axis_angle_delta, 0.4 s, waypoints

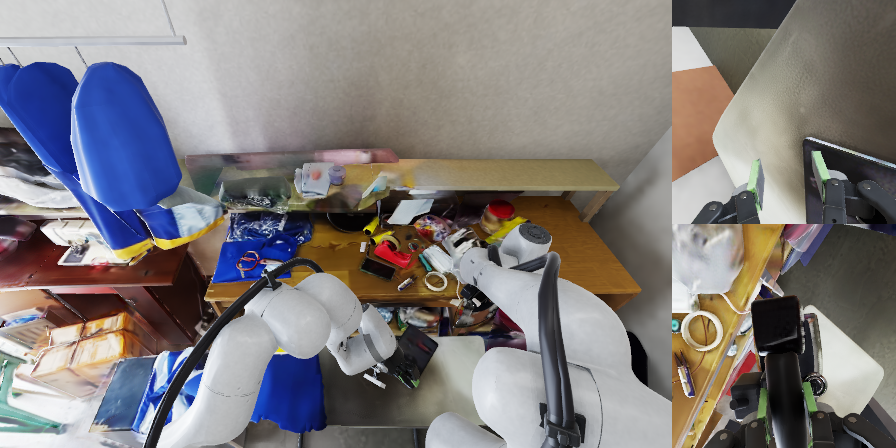R 480 -461 237, 16 -8 -98, -80 -59 -8, 32. L 292 -229 -51, -38 -53 -75, 44 61 -66, 49. Camera -50 11 1087, 70 2 -72, 2 -100 -1

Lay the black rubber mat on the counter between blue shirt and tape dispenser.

right gripper: 0.0
left position: 5.7 0.4 -0.3; rotation: -0.41 0.17 0.90 10.5; gripper: 5.0
